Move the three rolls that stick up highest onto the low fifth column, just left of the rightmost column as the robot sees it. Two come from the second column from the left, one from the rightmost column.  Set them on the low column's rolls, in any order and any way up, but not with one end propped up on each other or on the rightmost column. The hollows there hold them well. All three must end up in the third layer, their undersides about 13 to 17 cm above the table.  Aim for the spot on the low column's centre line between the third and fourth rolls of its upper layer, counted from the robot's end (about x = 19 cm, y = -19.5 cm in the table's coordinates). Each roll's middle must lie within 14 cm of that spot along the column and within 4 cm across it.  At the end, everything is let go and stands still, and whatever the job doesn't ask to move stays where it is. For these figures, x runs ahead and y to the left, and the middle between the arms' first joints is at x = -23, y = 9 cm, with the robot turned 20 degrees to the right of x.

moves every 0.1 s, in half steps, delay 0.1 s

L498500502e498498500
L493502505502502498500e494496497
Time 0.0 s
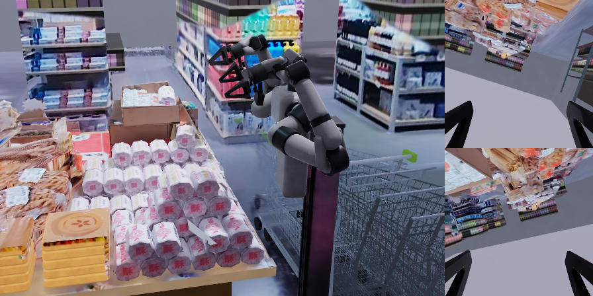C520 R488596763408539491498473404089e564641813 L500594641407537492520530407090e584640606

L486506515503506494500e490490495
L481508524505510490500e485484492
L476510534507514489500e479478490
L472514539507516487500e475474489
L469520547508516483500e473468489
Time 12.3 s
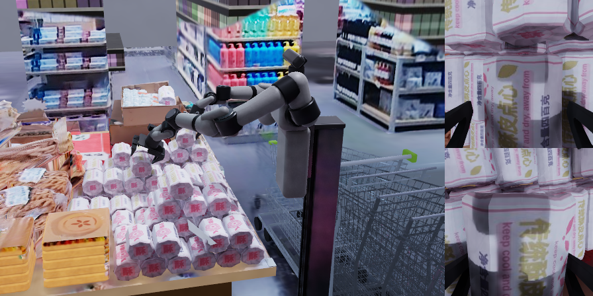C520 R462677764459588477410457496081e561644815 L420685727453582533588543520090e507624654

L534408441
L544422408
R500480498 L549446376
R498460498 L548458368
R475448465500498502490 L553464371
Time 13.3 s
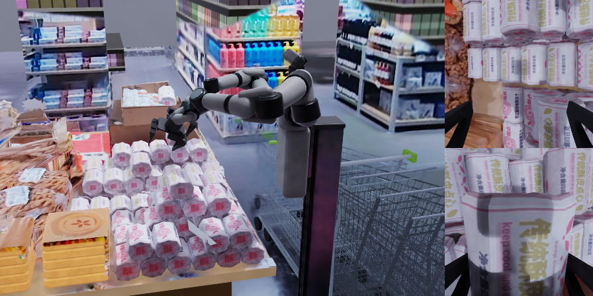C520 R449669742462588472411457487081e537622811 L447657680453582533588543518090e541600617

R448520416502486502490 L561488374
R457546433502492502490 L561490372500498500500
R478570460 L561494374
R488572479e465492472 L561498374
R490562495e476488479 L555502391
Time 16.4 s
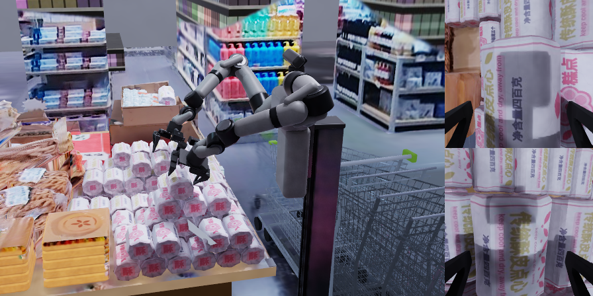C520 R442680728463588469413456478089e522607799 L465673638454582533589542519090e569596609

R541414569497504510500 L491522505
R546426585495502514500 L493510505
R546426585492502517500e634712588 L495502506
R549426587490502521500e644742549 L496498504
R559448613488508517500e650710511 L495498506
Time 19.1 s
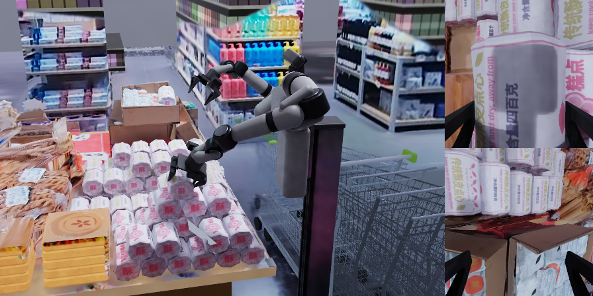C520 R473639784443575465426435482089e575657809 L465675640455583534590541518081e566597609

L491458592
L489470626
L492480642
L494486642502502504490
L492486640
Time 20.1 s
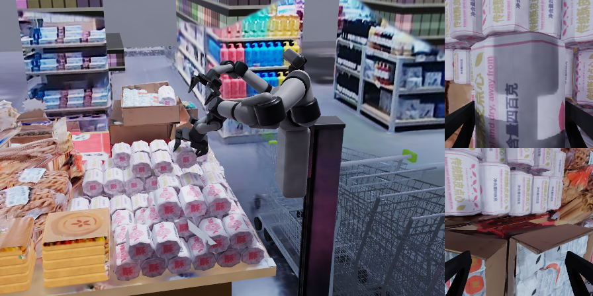C520 R473639784443575465426435482089e575657809 L464671701454583531588542521081e532608621

L494492636
L497504626
L496516614
L498540580
L499558554
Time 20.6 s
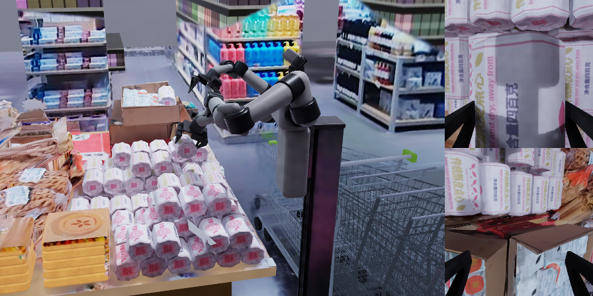C520 R473639784443575465426435482089e575657809 L463674727453583531588542520081e514620638

L497562526e492560519
L491554511e499556506
L495542506
L498536504
L495520508
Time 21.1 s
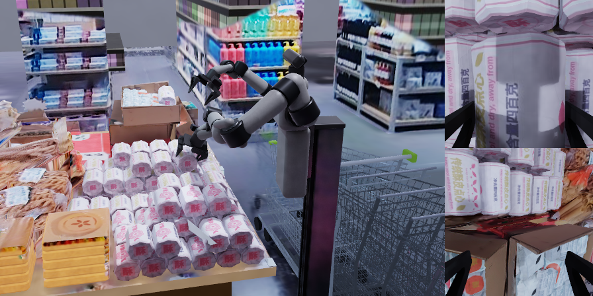C520 R473639784443575465426435482089e575657809 L463691731454583530589541520081e512632643

L495510508e504526500
L497502508e502522500
L500498504
hold
L502496502
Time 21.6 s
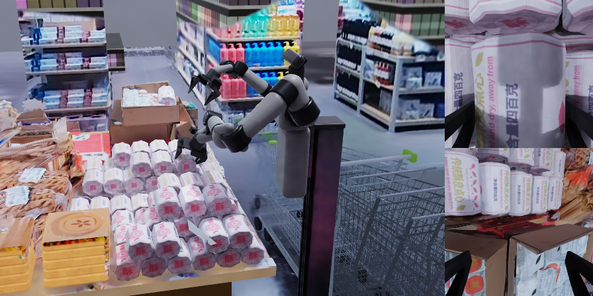C520 R473639784443575465426435482089e575657809 L462693731453582531588543521081e512636643

L502496502
L502498502
hold
L502498502
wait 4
L500498502502500502514
L500498502502500502511
L498498500500500502508
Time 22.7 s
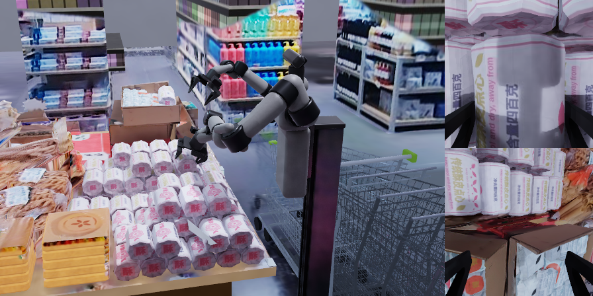C520 R473639784443575465426435482089e575657809 L462692732453582532588542520086e512636644

L494502495
L496502498
L496502498
L502484498
L508466501
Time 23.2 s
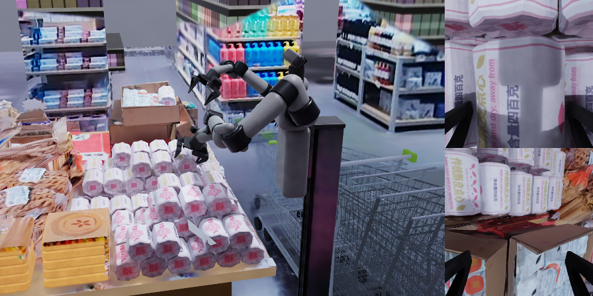C520 R473639784443575465426435482089e575657809 L462692732452582532588543520090e512635643

L516438502
L518422498
L528412485
L535414467e507482473
L536430459
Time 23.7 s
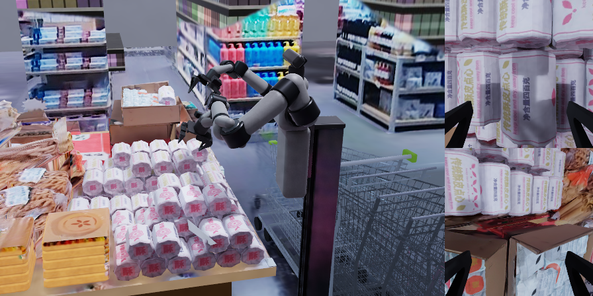C520 R473639784443575465426435482089e575657809 L468671731452581533588543520090e512631641

L532446459
L526466464
L519476472e513466473
L512494483e510468483
L501496490
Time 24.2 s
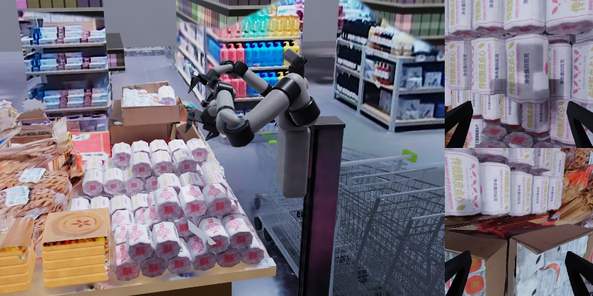C520 R473639784443575465426435482089e575657809 L474662723453582532588543520090e514628636

hold
hold
hold
hold
hold
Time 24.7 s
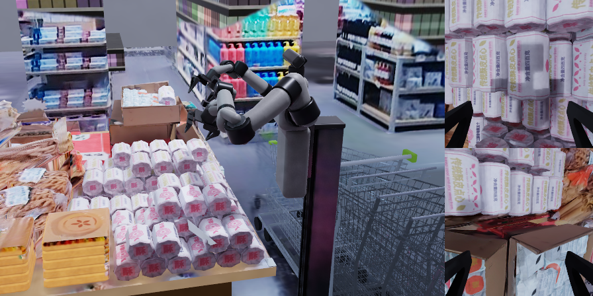C520 R473639784443575465426435482089e575657809 L474662723453582532588543520090e515626635

hold
hold
hold
hold
hold
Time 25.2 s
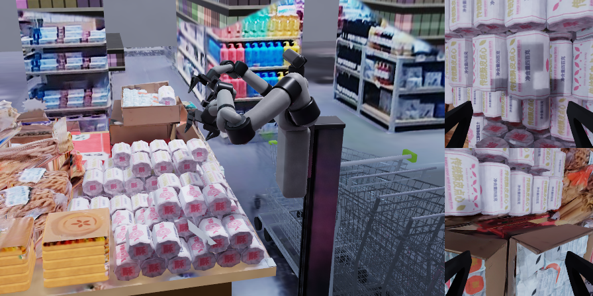C520 R473639784443575465426435482089e575657809 L474662723452582532588543520090e515626635

hold
hold
hold
hold
hold
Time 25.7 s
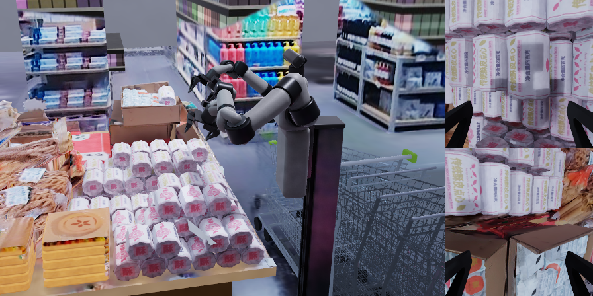C520 R473639784443575465426435482089e575657809 L474662723452582532588543520090e515626635

done
